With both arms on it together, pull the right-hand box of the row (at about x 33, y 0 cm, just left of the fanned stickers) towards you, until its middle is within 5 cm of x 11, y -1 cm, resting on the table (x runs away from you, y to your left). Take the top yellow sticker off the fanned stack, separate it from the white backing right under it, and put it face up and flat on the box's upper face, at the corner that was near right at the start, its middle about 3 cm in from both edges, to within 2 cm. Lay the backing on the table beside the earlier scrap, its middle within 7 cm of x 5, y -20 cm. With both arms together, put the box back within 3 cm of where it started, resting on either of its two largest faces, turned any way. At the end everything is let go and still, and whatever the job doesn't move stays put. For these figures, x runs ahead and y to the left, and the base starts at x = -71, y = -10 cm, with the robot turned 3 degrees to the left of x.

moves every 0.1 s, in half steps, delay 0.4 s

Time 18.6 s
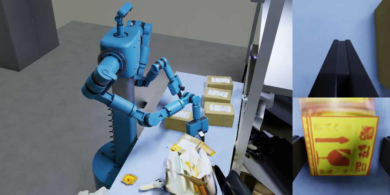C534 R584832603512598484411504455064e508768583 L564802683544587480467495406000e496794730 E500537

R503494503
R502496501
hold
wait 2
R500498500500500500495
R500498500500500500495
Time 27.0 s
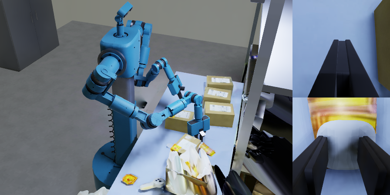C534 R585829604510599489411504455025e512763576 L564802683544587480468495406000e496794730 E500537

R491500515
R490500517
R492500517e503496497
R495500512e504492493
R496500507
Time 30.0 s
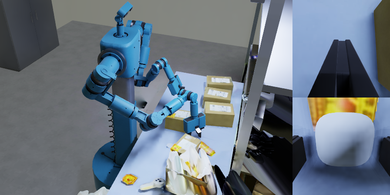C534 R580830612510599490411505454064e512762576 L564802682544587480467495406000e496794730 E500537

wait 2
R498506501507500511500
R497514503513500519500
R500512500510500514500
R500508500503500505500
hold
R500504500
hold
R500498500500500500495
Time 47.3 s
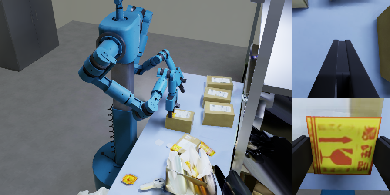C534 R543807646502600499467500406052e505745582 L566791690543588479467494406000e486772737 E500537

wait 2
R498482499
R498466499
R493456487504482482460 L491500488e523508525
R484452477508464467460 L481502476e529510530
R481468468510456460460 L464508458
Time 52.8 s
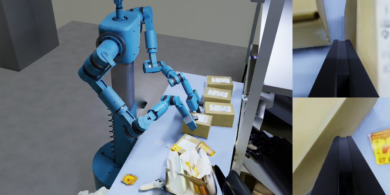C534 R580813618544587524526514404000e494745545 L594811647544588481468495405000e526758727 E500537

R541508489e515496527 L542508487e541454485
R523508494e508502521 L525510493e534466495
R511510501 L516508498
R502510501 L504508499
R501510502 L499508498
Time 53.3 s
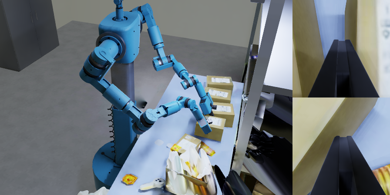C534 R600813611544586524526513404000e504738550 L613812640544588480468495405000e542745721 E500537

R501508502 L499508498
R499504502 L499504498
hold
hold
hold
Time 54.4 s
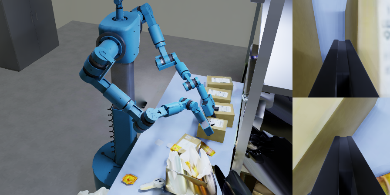C534 R602816610545586525526514404000e505739552 L616814640545587480468495406000e546741720 E500537

R444410509500500500540 L452412529500502500540e505524540
R410420514500500500540 L424424549500502500540e492542554
R404442513502500499540e454528469 L419444555498500501540
R407456510502500499540e454534481 L421460552498500501540
R432472510500500500530 L444474538500502500530
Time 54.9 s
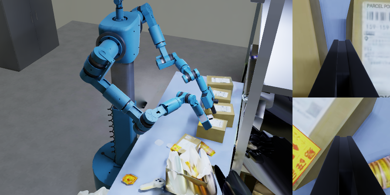C534 R598804610544586525527514405000e504736546 L614801642544587480468495405000e547743724 E500537

R459482509500498500515 L466482521500502500515
R480492503 L484492510e481512499
R496498501 L496500501e486508495
hold
hold
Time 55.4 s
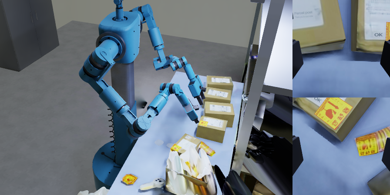C534 R575788613545586525527514405071e495740537 L594786656544588480467495406070e542753735 E500537

hold
hold
hold
hold
hold
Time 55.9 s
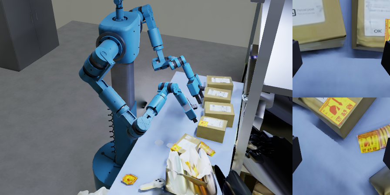C534 R574787613544586526527514405072e494740537 L593785656544587479467495406071e541754735 E500537

hold
hold
hold
hold
hold
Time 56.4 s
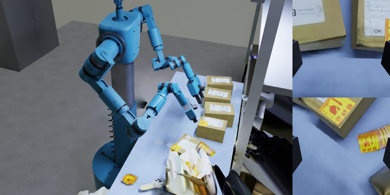C534 R574787613544586526527514405072e494740537 L593785656544587479467495406071e541754735 E500537

hold
hold
hold
hold
hold
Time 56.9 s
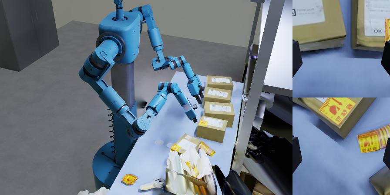C534 R574787613544586526527514405072e494740537 L593785656544587479467495406071e541754735 E500537

done
